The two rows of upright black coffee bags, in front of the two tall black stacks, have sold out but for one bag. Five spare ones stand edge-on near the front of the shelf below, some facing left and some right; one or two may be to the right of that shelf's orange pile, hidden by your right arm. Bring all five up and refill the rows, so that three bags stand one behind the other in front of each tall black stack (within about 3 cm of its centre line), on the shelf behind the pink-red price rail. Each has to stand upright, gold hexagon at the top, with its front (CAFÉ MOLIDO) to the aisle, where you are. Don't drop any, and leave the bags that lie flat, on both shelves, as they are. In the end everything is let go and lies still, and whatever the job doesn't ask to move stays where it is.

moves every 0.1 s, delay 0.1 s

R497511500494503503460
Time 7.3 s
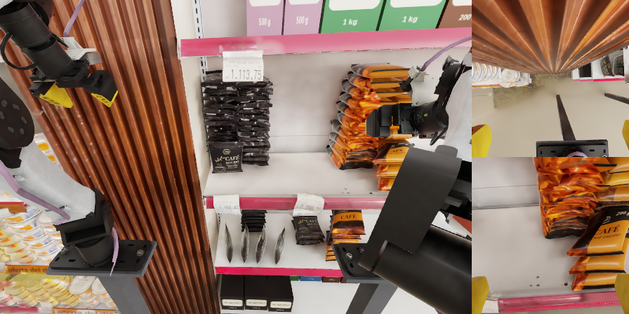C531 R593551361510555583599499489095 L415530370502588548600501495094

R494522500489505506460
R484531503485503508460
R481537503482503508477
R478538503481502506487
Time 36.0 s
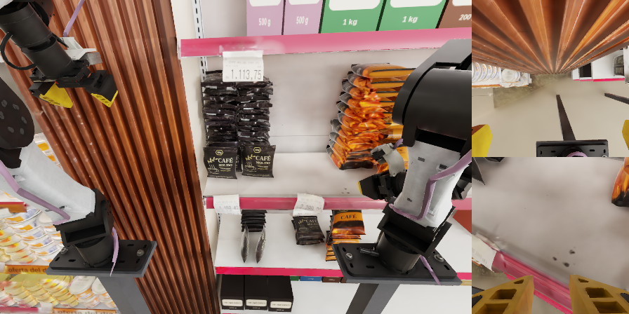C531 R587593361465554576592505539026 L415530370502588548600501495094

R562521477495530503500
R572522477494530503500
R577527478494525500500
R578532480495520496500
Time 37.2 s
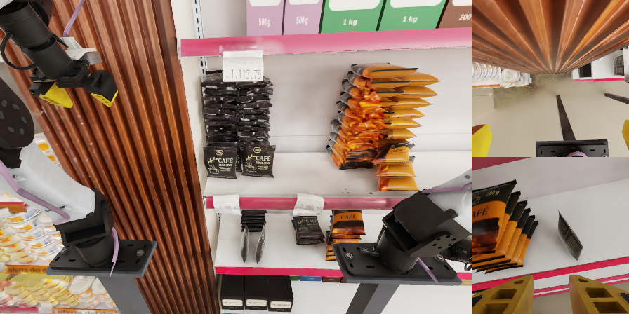C531 R637634344511560579598508480026 L415530370502588548600501495094

R522563506494502488500
R519561514494499487500
R506553521496495489500
R496547523498493492500
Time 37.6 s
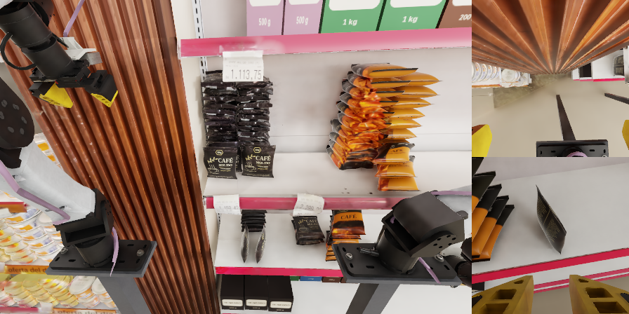C531 R643654347517562577598497480026 L415530370502588548600501495094

R494529514498496496500
R493516506
R495506499
R495506497498502503500
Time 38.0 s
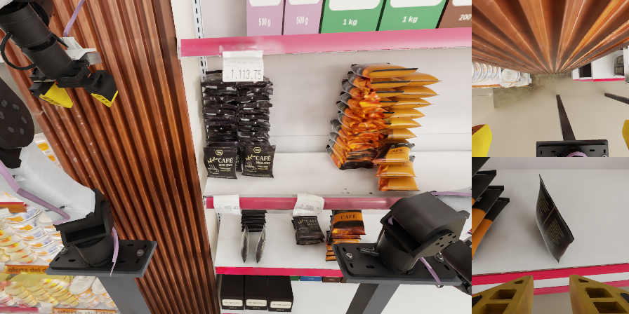C531 R643662352517561577598489486026 L415530370502588548600501495094

R492506497498502504500
R491506498499501504500
R491506498499501504500
R492505498499500503500
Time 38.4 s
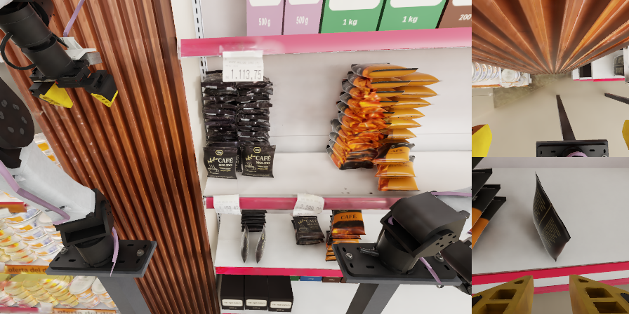C531 R643662352518562577598489485026 L415530370502588548600501495094

R495502499
R496500500
R497500500
R498500500
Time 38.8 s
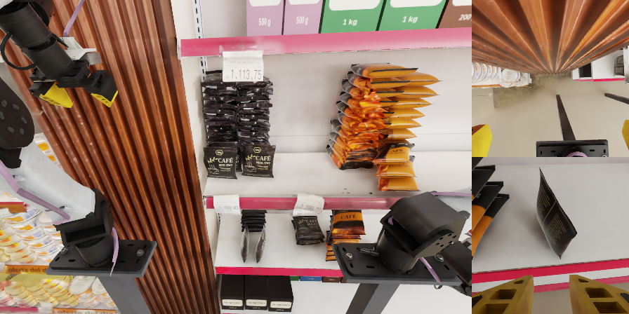C531 R642663352517562576598491485026 L415530370502588548600501495094

hold
hold
hold
R504499503501495500509
R508499505501491500509
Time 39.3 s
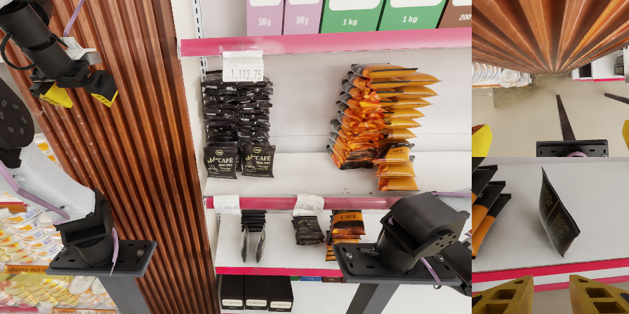C531 R641664351516563576599493485028 L415530370502588548600501495094

R514499510502486500505
R518496514503482499500
R519492520504480500500
R516490525504479501500
